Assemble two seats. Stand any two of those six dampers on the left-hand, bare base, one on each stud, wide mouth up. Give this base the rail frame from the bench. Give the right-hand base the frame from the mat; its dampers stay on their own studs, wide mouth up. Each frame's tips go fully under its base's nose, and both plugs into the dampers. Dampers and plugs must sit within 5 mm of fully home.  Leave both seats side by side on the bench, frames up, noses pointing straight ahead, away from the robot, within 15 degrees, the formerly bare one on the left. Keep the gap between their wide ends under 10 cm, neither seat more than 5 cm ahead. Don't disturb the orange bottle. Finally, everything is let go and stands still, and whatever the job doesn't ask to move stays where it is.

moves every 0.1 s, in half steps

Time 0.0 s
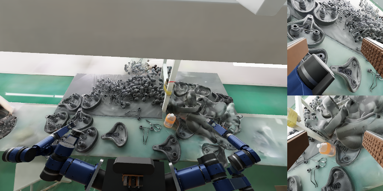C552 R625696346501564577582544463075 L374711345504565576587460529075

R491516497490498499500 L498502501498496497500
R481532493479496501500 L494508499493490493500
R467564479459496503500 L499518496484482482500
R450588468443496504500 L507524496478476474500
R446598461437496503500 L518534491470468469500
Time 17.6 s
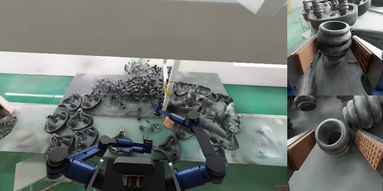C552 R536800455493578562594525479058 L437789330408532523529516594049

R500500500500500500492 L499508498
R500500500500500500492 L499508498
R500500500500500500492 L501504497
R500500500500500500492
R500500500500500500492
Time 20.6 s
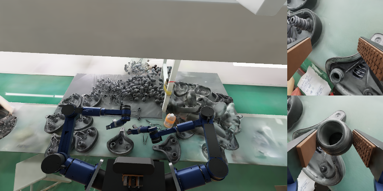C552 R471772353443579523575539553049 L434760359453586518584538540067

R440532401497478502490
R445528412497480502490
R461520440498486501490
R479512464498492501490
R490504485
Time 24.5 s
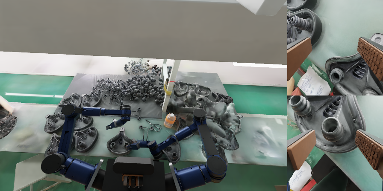C552 R477779328450584521577532555058 L434760359453586518584538540067

R614488521479548483500
R620488522478552481500 L517506501501504497500
R621488524479552478500 L533512503499506496500
R619488525480552480500 L567524504496512491500
R619488525478552481500 L597534506495518484500
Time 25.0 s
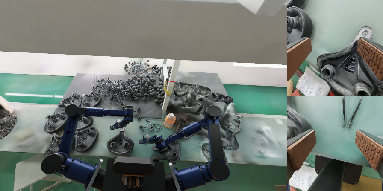C552 R511777333479596519598520504058 L445764359459589519589533533067

R621488521478552481495 L608538504496520483500
R620488522478554481495 L612540503496520483500
R620490522478554481495 L614540502495520484500
R620490522478554481500 L612540503495520484500
R606490517479548483500 L614540502495520482500
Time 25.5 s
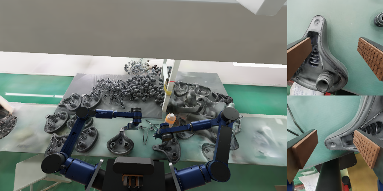C552 R541775338502600503590499457054 L473773361477595522597520515067

R594492515483542485500 L614540502495520482500
R564496511488528489500 L612540503495522484505
R538498506494516494500 L611542502495520484505
R517498503496508498500 L599536502496516486500
R504500502 L588532500497516488500
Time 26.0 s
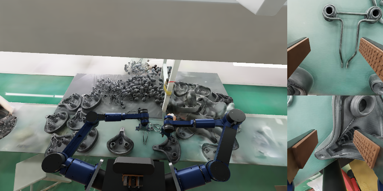C552 R556773341511599491577486437054 L506785363498598520600504493070

L561522498498510489500
L534514497498506494500
L514506500
hold
hold
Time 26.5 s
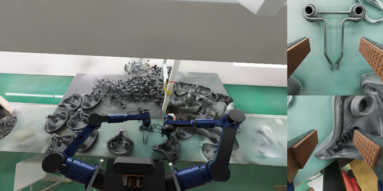C552 R556774341511599491577486437054 L513787363503598519599499489070

hold
L501510502498500501500
L501520504
L498540508496500501500
L498558511491500501500
L498562508493500500500
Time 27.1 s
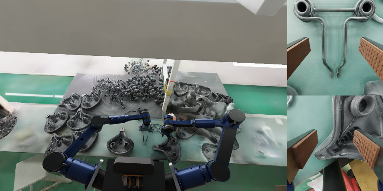C552 R556774341511599491577486437054 L513797365502599515599499488070

L502562506
L501548504500498500492
L499534503500500500492
L500516500500500500460
L499504498500500500460
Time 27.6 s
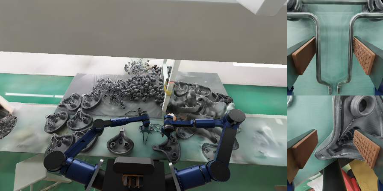C552 R556774341511599491577486437054 L513806366502599514599499489052

L500500500500500500460
L500500500500500500460
L500500500500500500460
L500500500500500500460
L500488500
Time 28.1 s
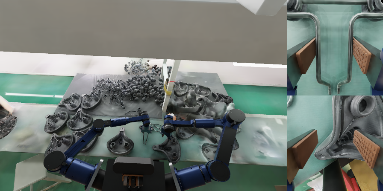C552 R556774341511599491577486437054 L513806366503599514599499488048

L498474501
L498446501500498500490
L500424500500496500490
L491426497496480501490
L480436491493464500490
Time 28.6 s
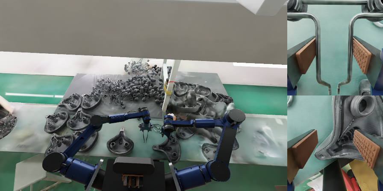C552 R556774341511599491577486437054 L511791365501599512600499501048

L470448486490448499490
L462458482487436499490
L458464480486432500490
L455466479484428501490
L452468478484428501490
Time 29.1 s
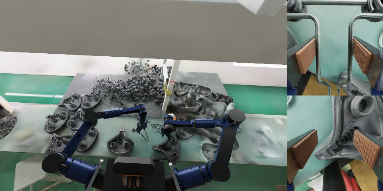C552 R556774341511599491577486437054 L500780359498600497579503562048

L452470478485428503490
L451472477486428507490
L450474475485428510490
L450476475483428511490
L449478476484430513490
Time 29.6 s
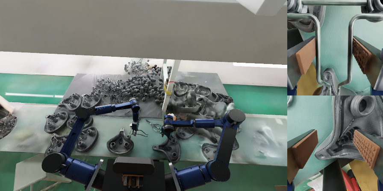C552 R556774341511599491577486437054 L487772351499598480517520597048

L448482475484430515490
L448482475482430516490
L446484473482428516490
L446486473483430518490
L446490473483432521490
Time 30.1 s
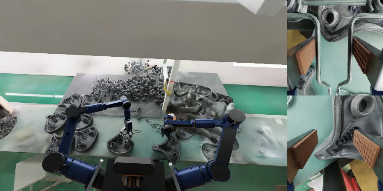C552 R556774341511599491577486437054 L474768344502594465454532583048

L446492473481432522490
L445494471480432525490
L444498472481432526490
L444502472480434528490
L444502472478434529490
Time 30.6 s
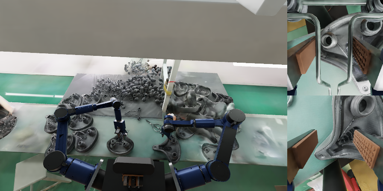C552 R556774341511599491577486437054 L458768335509586450405522521048

L455510482482448524490
L466518491487462516490
L483524504494480509490
L494528513
L501520509
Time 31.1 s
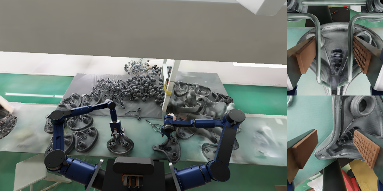C552 R556774341511599491577486437053 L451772335512583445401513497048

L501512504
L499506503
hold
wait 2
R502508499 L499504498
R505518497503500501500 L501510497
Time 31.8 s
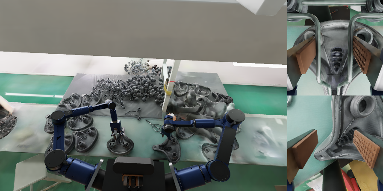C552 R557775341511599492577486438053 L451775335512583445401513497048

R507538493503502501492 L499518496497500502490
R509554492502502499492 L498524494
R510556493499500498493 L500526500497502502490
R506556491 L501526504
R505546492500500500495 L502518513496500501490
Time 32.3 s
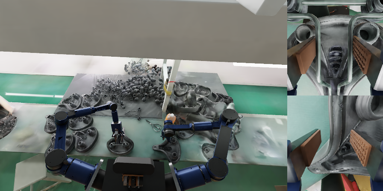C552 R559788340511599493577487437044 L451781336511581443401511497048

R506532494500500500495 L500508522494500499490
R503516498500500500460 L501504523
R500504500500500500460 L501504521498498501490
R500500500500502500473 L501506521
R500500500500500500482 L501506521
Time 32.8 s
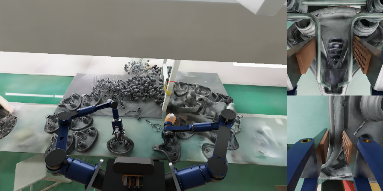C552 R559791339511599493576487437018 L451782342511580441401511496048

R500500500500500500482 L500508512504500499490
R500500500500500500482 L501510504509500499490
L500510500509500499490
L499508498510500501490
L501504497506500501490
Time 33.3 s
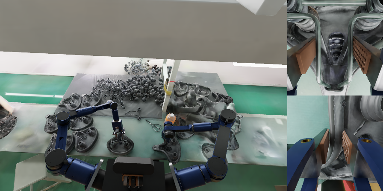C552 R559791339511599493576487437018 L452785343512584447401512497048

L503502498503498501490
L504502499
L504500499502496499490
L504502499502498503490
L503504498502500506490
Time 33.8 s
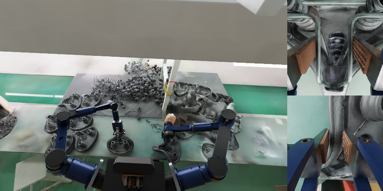C552 R559791339511599493576487437018 L452786342511585449401510496048

L506504498504502507490
L503504501507504510490
L502504499505504511490
L502506499504504509490
L498506501504506507490
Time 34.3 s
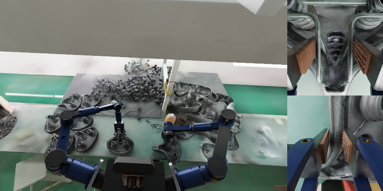C552 R559791339511599493576487437018 L453787342501588453400501499048

L496504501503508508490
L497502499501504504490
hold
hold
hold
hold
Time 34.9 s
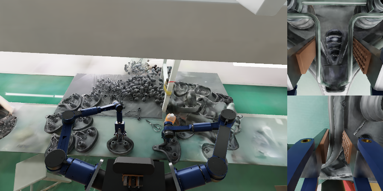C552 R559791339511599493576487437018 L453787342498588453400499502048

R500496500 L500500500500500500514
R500490500 L500500500500500500513
R500482500 L500500500500500500512
R498474501500504500490 L500500500500500500505
R489482512500526500490 L499490503
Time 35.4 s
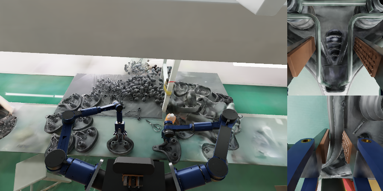C552 R559788339511599491574486434018 L453787342498588453400499502058

R480494520500544500490 L502482506
R476498523502550499490 L503468515
R473500517500554500490 L503454522503496501500
R471500514500554500490 L518468553509474503500
R473498513500554500490 L531486580515454505500
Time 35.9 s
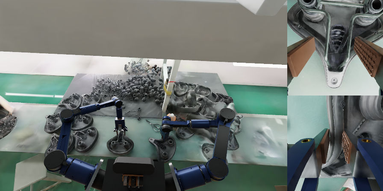C552 R552787344506599487531486406018 L455779351503590457401497487058

R469500508500552500490 L539502596520442506505
R471500507500552500490 L543510606523432506505
R467500505500554500490 L543512606523430506506
R466500503500554500490 L543514606524432508500
R463500498500552500490 L544512607523432509505
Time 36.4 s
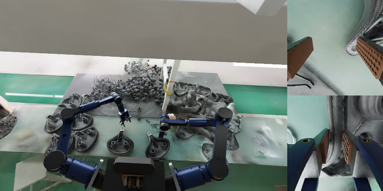C552 R544787345500599486485486402018 L466781377516597482426500432064

R463500498500554500490 L546512606522432507500
R462500496500550500490 L546512606524432508505
R462500496500546500490 L546512606524432508500
R469504496501536502490 L543510591520440506505
R477508498500524500490 L536510581519448507500
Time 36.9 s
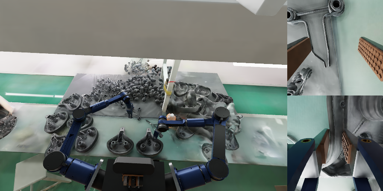C552 R534787344493599488442487419018 L477785407510599513484515402068

R490516499500512500490 L528508554513466506500
R496520498 L520504527507482503500
R500516500 L509502513503490501500
R502512499 L504500502
R500506500
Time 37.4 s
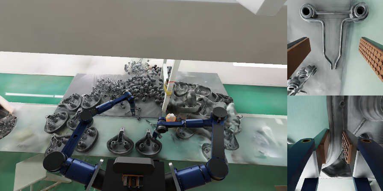C552 R533791344493599489439487422018 L481785415504598521502521402070

hold
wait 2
R500500500500500500519 L499510503
R500500500500500500519 L501520504501500502500
R500500500500500500516 L499538510503502505500
L500554514504502507500
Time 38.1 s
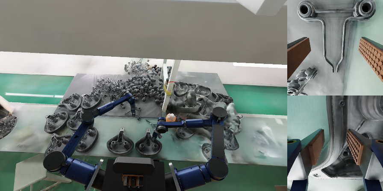C552 R533791344493599489439487422034 L481791417502597523501523403070

R501490502 L500560512
R501480502 L502560511
R503460505 L500546507500500500492
R504444507 L502532503500500500492
R530440502500500500506 L501516502498500501460
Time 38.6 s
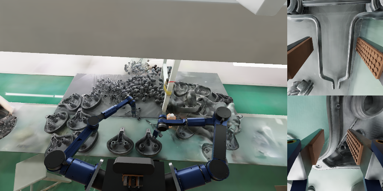C552 R533784344492599488439486422034 L481802420501597524500524403064

R556442494500500500506 L499504498498500501460
R590444484502502499514 L502500499500500500460
R617446474502500499512 L498500501500500500460
R624448474501500502517 L500500500500500500460
R624448474501502502512 L502500499500500500460
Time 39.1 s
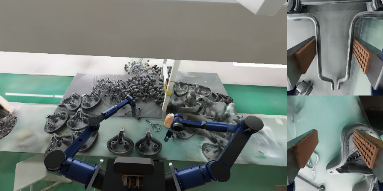C552 R558769338493599488440486421052 L481803421501597524500524403049

R609454477500504500515 L500488500
R593460482501504502510 L500474500
R565472486501502502508 L500448500
R539482494 L500426500
R518492498 L510428479498512497490
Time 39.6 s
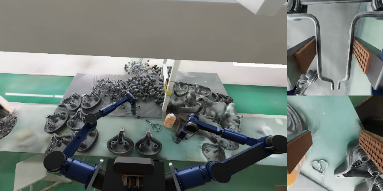C552 R580760333492599489438486423068 L482792419502597523498523403049

L519436459496524493490
L532452424491542489490
L539466398487554487490
L541474387486556485490
L544474388486558485490
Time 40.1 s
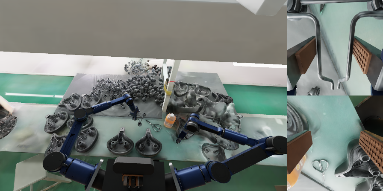C552 R580760334492599489438486423068 L492781393519598507456515411049

L544474385484558487490
L545474387486558485490
L544474385486558485490
L544474385484558487490
L546474384484558487490
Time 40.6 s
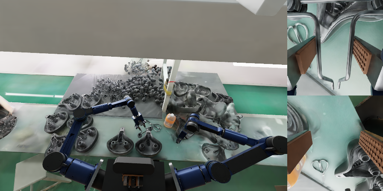C552 R580760334492599489438486423068 L505774361528593478416514448049

L546476384486558485490
L546476384486558485490
L547476381485558488490
L539490410489544490490
L528502441492532491490
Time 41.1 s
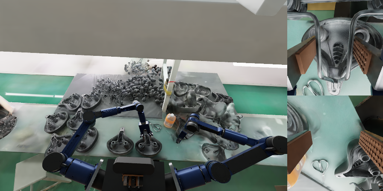C552 R580760334492599489438486423068 L516769334522587455402520491049

L513516480495516496490
L504528507
L501520509
L501512504
L499506503
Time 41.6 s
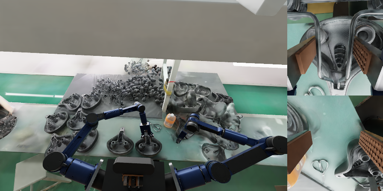C552 R580760334492599489438486423068 L517773334520585452402522497049

hold
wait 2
L502504499
L502508499
L503518498499496496490
L506524498499492496490
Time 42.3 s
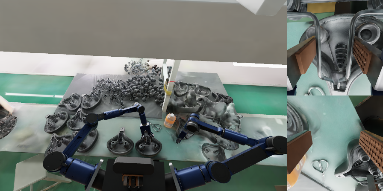C552 R580760334492599489438486423068 L518776334523585453403523495049

L502528499499494498490
L500530500496498498490
L501522509
L502514518496500501490
L501508521
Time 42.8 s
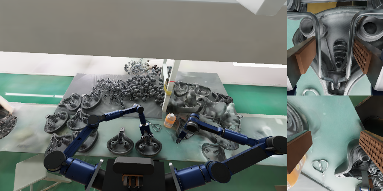C552 R580760334492599489438486423068 L518782336524584451403524493049

L501506521496500501490
L501504521
L503506519
L502508513503500501490
L503508508507498500490
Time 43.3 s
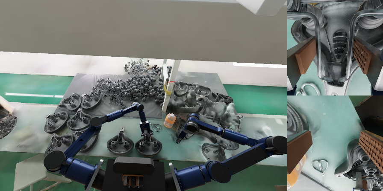C552 R580760334492599489438486423068 L518784341524583450403524493049

L499508503509498499490
L498510501509500499490
L500506500507500500490
L499504498506500501490
L502502499504500502490
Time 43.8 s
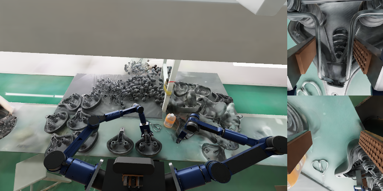C552 R580760334492599489438486423068 L518786341525586456403524494049

L504502499504498502490
L503504498504500507490
L503504498504504509490
L505504497505504508490
L503506498507504510490
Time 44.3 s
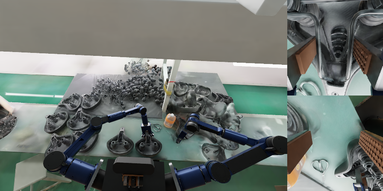C552 R580760334492599489438486423068 L519787341518590459402518496049

L502506499505506511490
L501506497504506509490
L502502499
hold
hold
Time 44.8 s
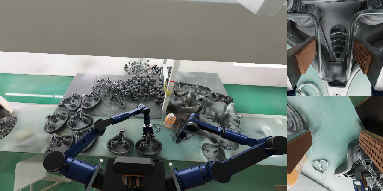C552 R580760334492599489438486423068 L519788340511592461401512499049

hold
hold
L500500500500500500514
L500500500500500500513
L500500500500500500512
L500500500500500500505
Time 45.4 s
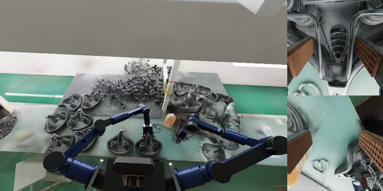C552 R580760334492599489438486423068 L519788340511592461401512499059

hold
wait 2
L499494503
L498486504
L498472508
L495458515
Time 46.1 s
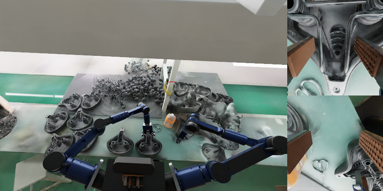C552 R580760334492599489438486423068 L519783342511592462401512500059

L488448518
L479440519
L467438522502500499509
L458438523502500499509
L468454516500500500509
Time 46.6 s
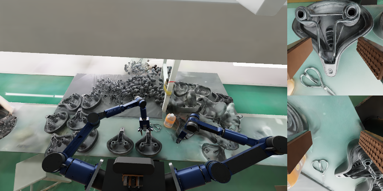C552 R580760334492599489438486423068 L512769346511592462401512500065

L480472510500500500505
L492488505
hold
hold
hold
